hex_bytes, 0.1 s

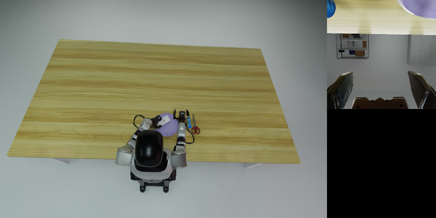R 156 1121 585, 4 21 98, -100 2 3, 80. L -6 1170 497, 53 78 34, -54 1 84, 47. Camera 1225, 2 88 47, 100 -2 0

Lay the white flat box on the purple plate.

8008008008008008000008407ED87480981081BF84
